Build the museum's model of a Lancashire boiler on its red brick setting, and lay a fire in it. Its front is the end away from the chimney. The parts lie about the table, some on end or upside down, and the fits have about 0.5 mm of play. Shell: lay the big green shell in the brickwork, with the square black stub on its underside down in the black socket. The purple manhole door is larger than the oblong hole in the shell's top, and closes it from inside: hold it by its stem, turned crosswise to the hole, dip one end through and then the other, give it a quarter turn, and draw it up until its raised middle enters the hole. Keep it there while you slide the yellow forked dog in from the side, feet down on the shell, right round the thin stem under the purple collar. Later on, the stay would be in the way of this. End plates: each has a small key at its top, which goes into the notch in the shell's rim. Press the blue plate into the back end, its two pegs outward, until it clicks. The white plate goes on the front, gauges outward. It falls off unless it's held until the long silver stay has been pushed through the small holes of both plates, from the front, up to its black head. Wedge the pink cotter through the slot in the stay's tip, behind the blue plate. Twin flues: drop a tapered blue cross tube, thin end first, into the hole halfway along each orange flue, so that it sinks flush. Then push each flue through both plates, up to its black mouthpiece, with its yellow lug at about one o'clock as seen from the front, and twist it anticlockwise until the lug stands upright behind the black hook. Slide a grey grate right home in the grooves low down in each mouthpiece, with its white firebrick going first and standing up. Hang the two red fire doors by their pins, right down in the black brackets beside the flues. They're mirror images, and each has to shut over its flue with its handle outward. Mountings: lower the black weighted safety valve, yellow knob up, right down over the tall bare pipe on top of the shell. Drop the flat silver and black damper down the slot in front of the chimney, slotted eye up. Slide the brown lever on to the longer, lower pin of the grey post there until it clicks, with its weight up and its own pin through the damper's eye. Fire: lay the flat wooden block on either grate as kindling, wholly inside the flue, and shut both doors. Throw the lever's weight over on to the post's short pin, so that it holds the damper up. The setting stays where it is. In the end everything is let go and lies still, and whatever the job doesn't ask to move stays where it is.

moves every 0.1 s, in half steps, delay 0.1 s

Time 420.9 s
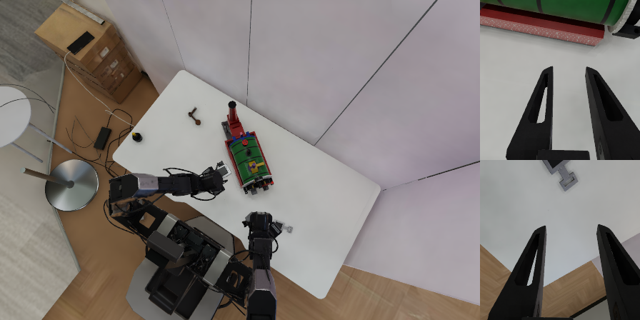C575 R534792251537591520565460565038 L482787306550579535553504415026

R457546529465446479500 L387436566499482496500
R457546526466446478500 L385436563501482494500
R455548523466446478500 L380438553501480494500
R457550519466446478500 L377442546501480494500
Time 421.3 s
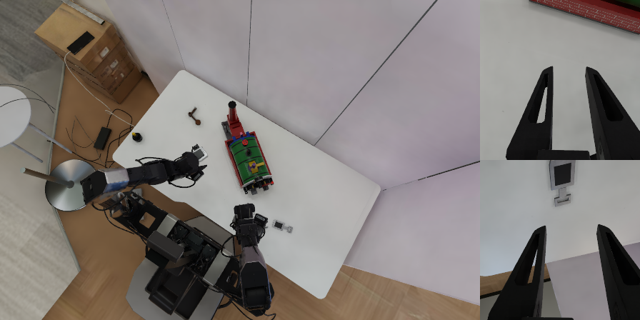C575 R526801256545588513529472591038 L461776319547579540562503422026

R456552518467446475500 L372448532502480493500
R457554516467448475500 L368452523504478492500
R461556511468450477500 L366458507502478493500
R467556509471452477500 L364464498502476493500
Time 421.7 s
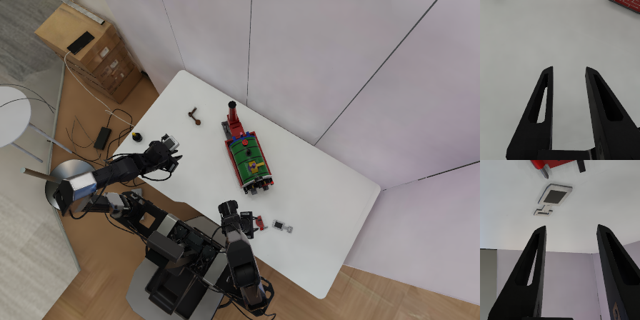C575 R518811259555583511490493599038 L437767324544577547572502430026

R482542506479468485500 L365476485505476494500
R492530503490482493500 L365486475506474495500
R504514502498494497500 L377504469505474496500
R506506501 L389516468505474496500
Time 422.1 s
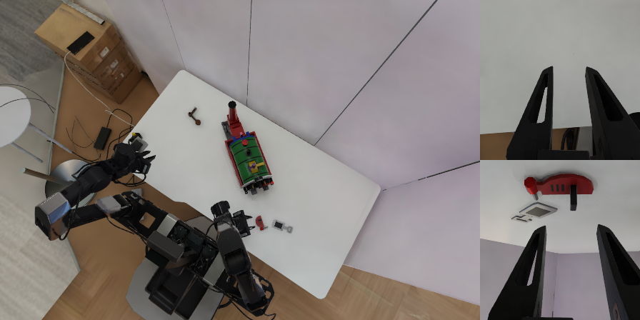C575 R515818261560579513470507595038 L412763322538575555582501442026

R504502499 L424520474503480498500
R503500500 L451514484502484499500
L478510491500492500500
L488508497
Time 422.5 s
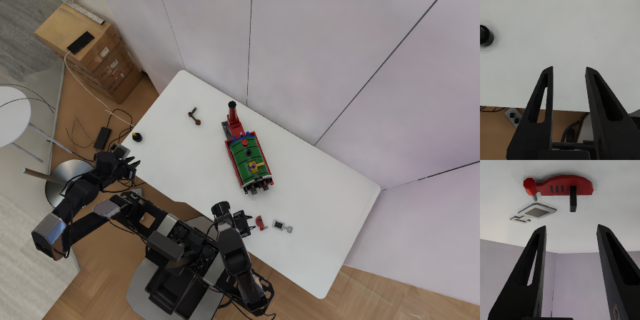C575 R515819261560579514470506595038 L398766317532574560588501452026

L494504499
L497502500
L499500498
hold
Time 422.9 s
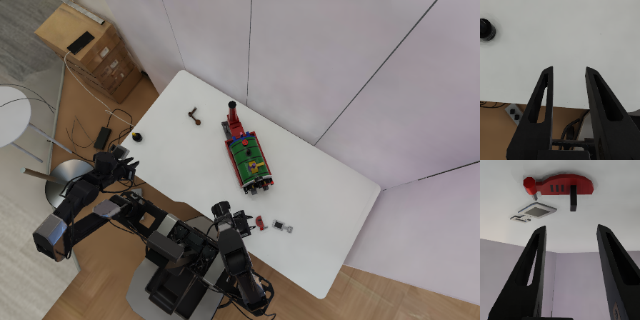C575 R516819261560579514470507595038 L397768317531574560588501453026

hold
hold
hold
hold
hold
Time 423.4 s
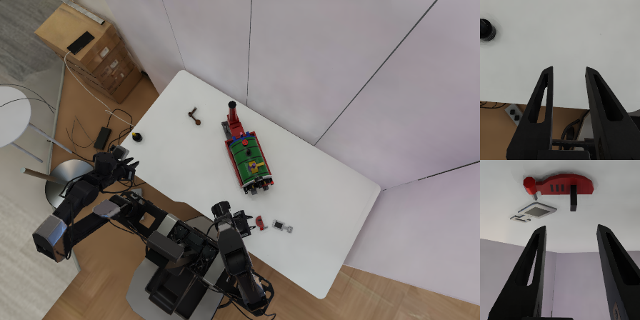C575 R516819261560579514470507595038 L397767317531574560588501453026

hold
R514518505500500500489
R524530512498500501489
R524528505498502501493
R520524503
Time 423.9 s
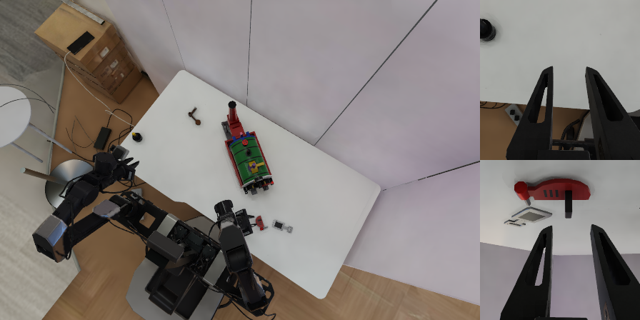C575 R518822263560579514470507595029 L397767317531574560588501453026

R516524501
R516522501
R513520498
R510512500
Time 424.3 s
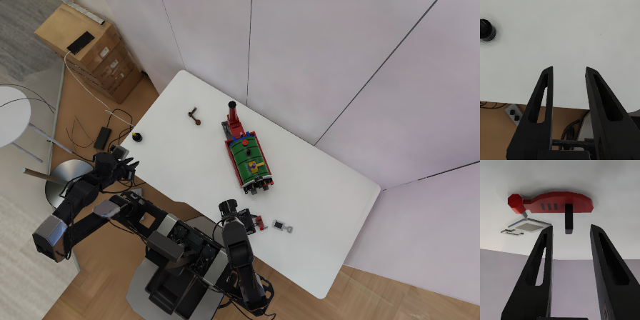C575 R521826263559579514470506595028 L397767317531574560588501453026

R508510501
R510512500
R510514500
R510514497
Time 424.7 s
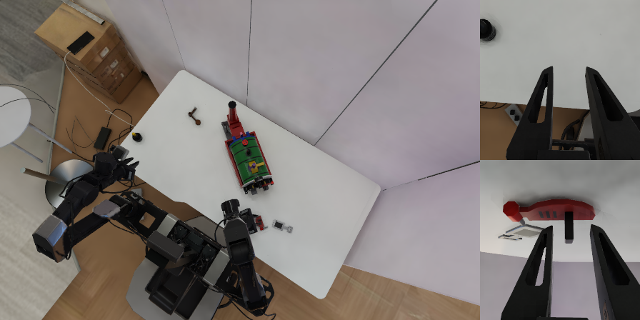C575 R523828264559579514470506595028 L397767317531574560588501453026

R506508498
R503502498
hold
hold
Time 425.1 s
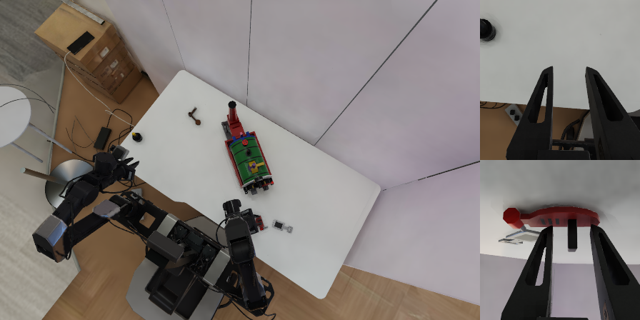C575 R524829264560579513470507595028 L397767317531574560588501453026

R500500500500500500472
R500500500500500500472
R500500500500500500486
R500500500500500500495
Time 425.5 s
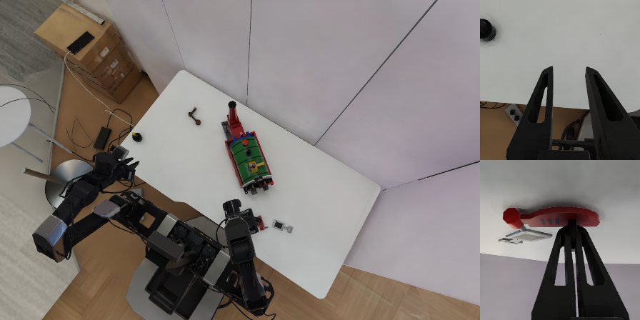C575 R524829264560579513470507595006 L397767317531574560588501453026

R500500500500500500495
R500500500500500500495
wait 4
R497478502502504503495
R496454505506506505495
R491446514524522519495
R484452522539536533495
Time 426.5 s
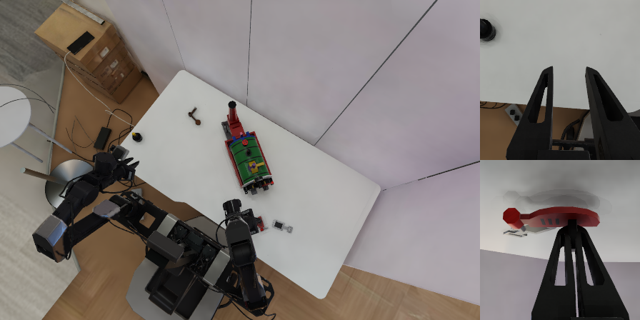C575 R524825263558581513473504596006 L397767317531574560588501453026

R484458522541542539495
R485460521541544539495
R485462523541544539495
R485466523540544540495
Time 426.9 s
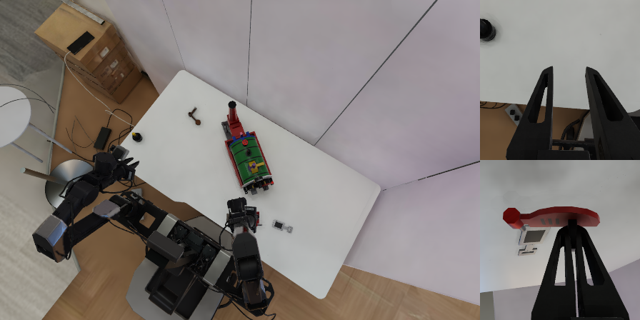C575 R520818267540589522506474596006 L397767317531574560588501453026

R487468527538544542495
R491470529538546539495
R495472534537546537495
R493474535538544539495
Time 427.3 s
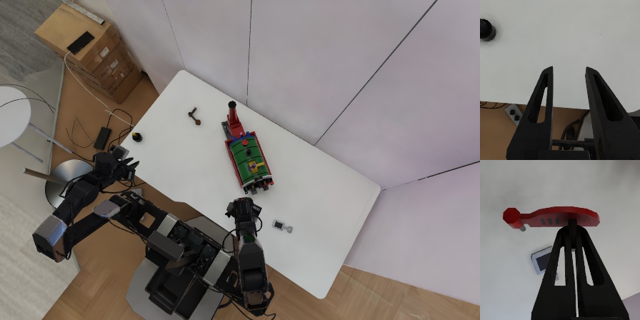C575 R517812273523590536545457578006 L397767317531574560588501453026

R497474537538544539495
R500474537537544540495
R502474536535542541495
R503470535535542541496
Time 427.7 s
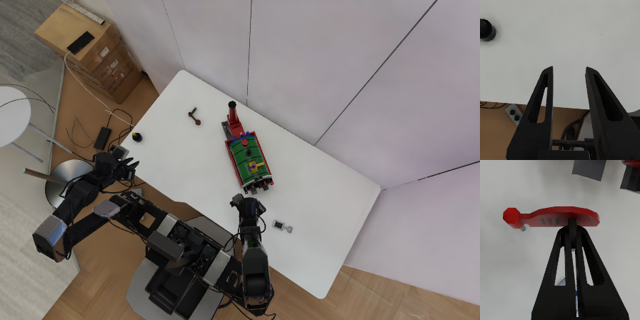C575 R516807281512583554578458547006 L397767317531574560588501453026

R504466532535540544496
R504464532535536544496
R505464526530530540496
R504468519526526535496
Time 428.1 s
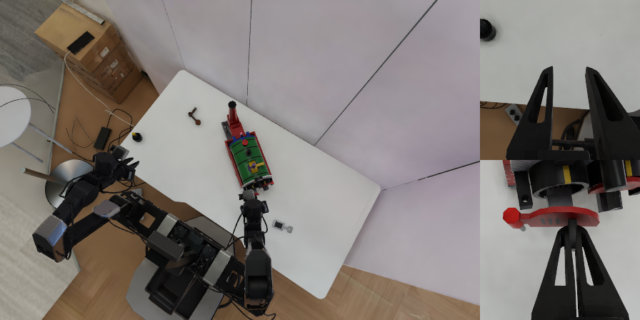C575 R517801287505571570597479515006 L397767317531574560588501453026

R505476516523522531496
R504486512517516527496
R502512506509510516495
R501532502502504506495
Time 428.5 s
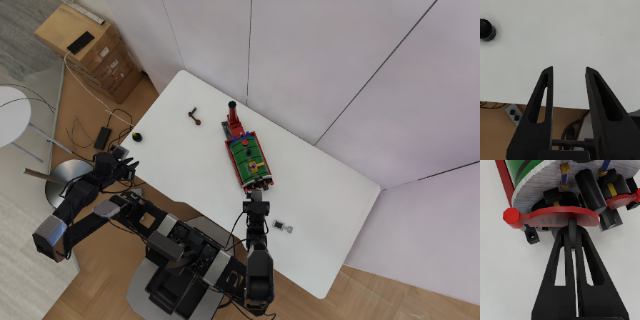C575 R518796291502561579600498499006 L397767317531574560588501453026

R500540497
R500530497
R500516500
R500510500
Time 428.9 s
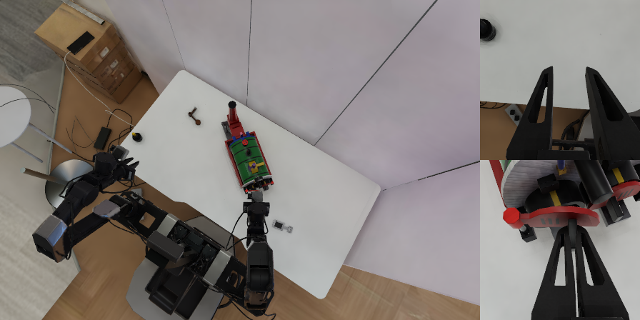C575 R518802290502562579600499498006 L397767317531574560588501453026

R498504501
R499504498
hold
hold
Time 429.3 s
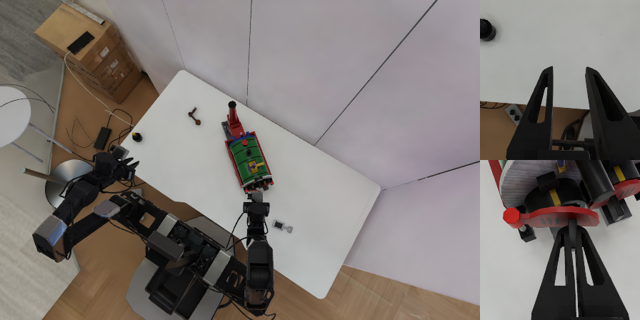C575 R518803290502561579600499498006 L397767317531574560588501453026

hold
hold
R497502502
R497506502503500500496
R498506501
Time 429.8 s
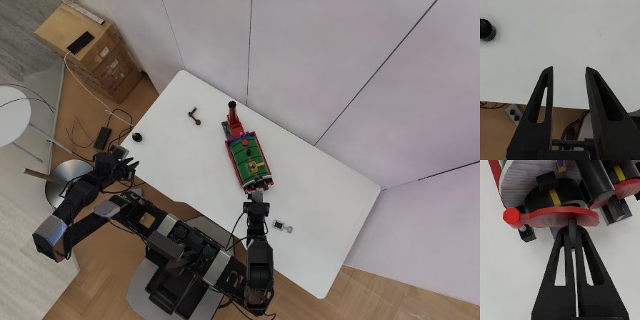C575 R518803291502561579600500498006 L397767317531574560588501453026

R499506498
hold
hold
hold
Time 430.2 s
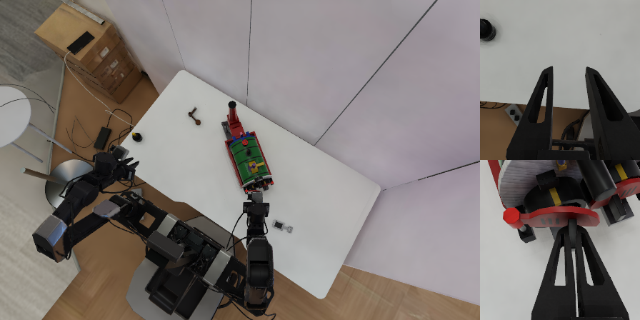C575 R518804291502560580600500498006 L397767317531574560588501453026

R498502501
R498506501
R499510498
R499510498
R500510500
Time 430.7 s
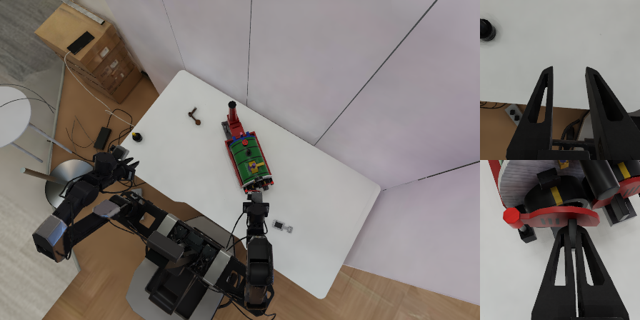C575 R518805291502560580600500498006 L397767317531574560588501453026

R500508500
R500512500
R500516500
R500518500
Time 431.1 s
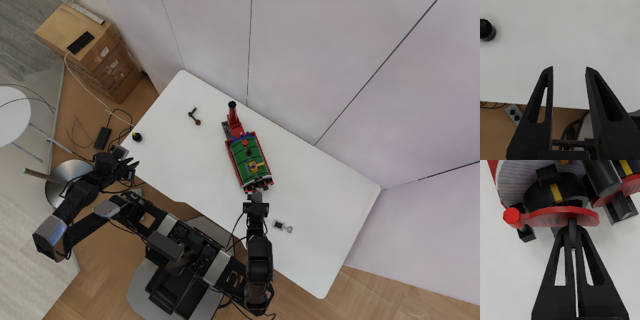C575 R518806291502560580600500498006 L397767317531574560588501453026

R499520498
R500514500
R500510500
R500512500
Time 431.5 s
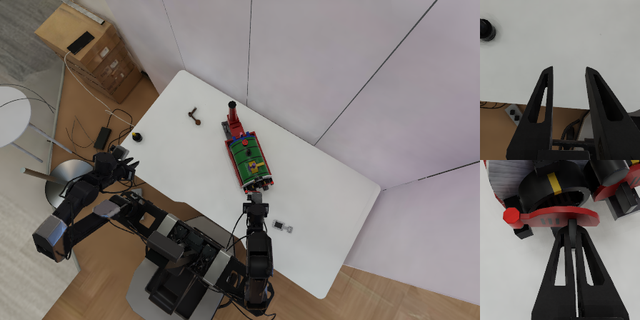C575 R518809291502560580600499498006 L397767317531574560588501453026

R500514500
R500512500
R498506501
R498504501
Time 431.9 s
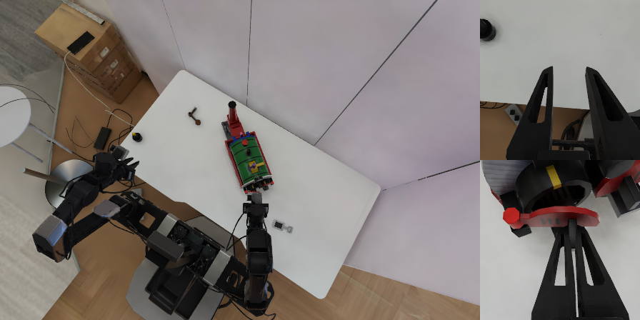C575 R518811291502560580600499498006 L397767317531574560588501453026

R500504500
R499504498
R500504500
hold
R500504500
R499504498
R499502498499500498518
R500500500500500500518
R498500501500500500514
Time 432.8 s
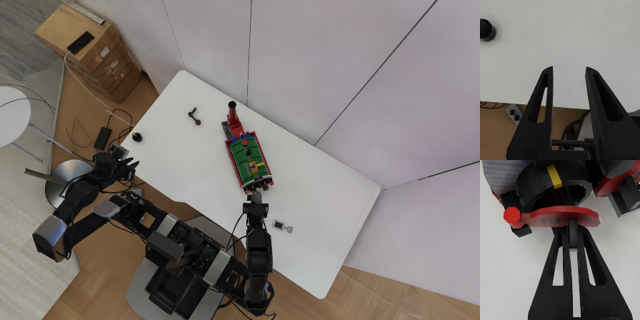C575 R518811291502560580600499498014 L397767317531574560588501453026

hold
hold
R501496502
R501496502
R501496502
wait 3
R502500506
R503500510
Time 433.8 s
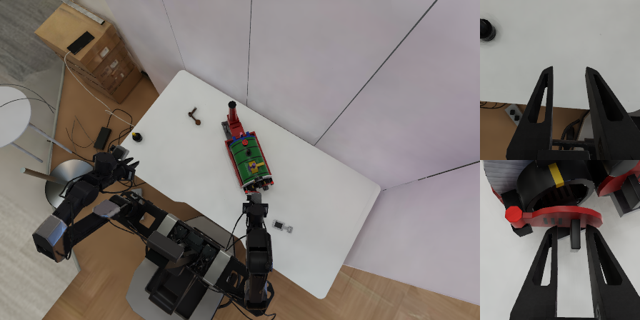C575 R517812291502560580600499498022 L397767317531574560588501453026

R503498515
R503500515
R502502513
R501504512
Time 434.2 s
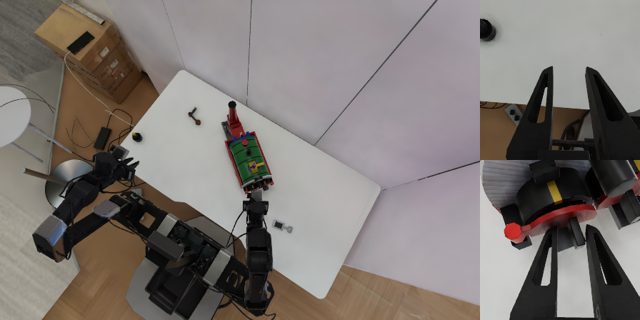C575 R518811293502560580600499498022 L397767317531574560588501453026

R500502507
R501500504
R501498504
R501498504
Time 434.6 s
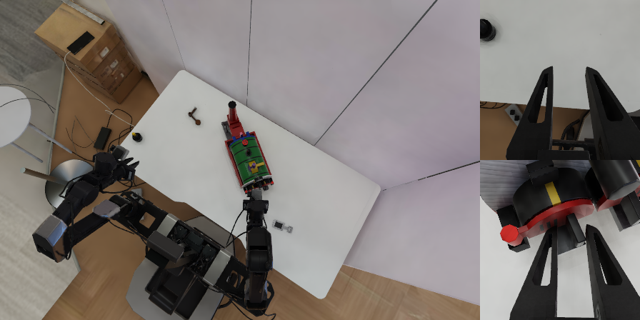C575 R518812294502561579600499498022 L397767317531574560588501453026

R501498504
R499496506
R498496504
R500496503
R500496503
R498496504
R500496503
R500498503
hold
R500494503
R501490504504500499500
R503492490
R505494476
R504498465
R506508454493500500500
R506518448490500500500
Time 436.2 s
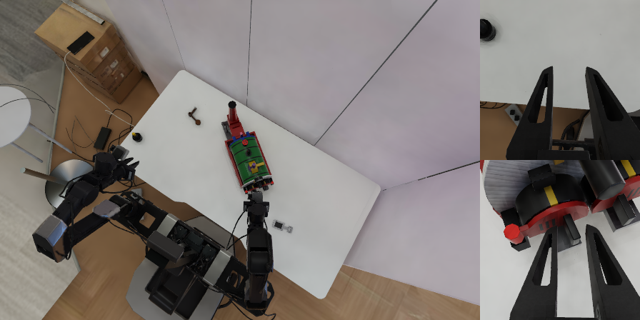C575 R518809292502557582600500498022 L397767317531574560588501453026

R508520450490502500500
R504522462490502500500
R502518476492500499500
R502512486494500499500
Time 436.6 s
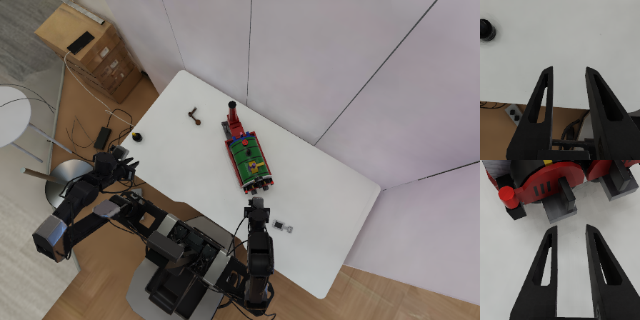C575 R519811286502559581600500498022 L397767317531574560588501453026

R502512486493500500500
R502512486493502500500
R502512486493502500500
R502508489
